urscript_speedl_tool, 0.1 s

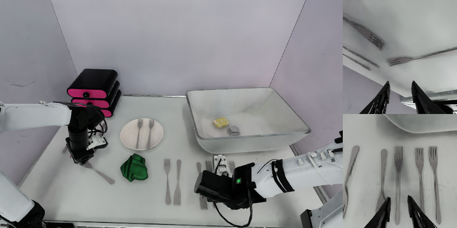R 171 636 326, -1 82 57, 100 1 0, 31. L -340 609 424, -26 97 4, 60 19 -78, 40. Camera 677, 1 66 75, 100 -2 0

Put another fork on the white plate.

speedl(in_tool([-0.019, 0.002, 0.028, -0.03, 0.00, -0.02]), a=5) # right
rq_move(169) # right
speedl(in_tool([0.001, 0.047, -0.011, -0.06, -0.02, -1.40]), a=5) # left
rq_move(143) # left
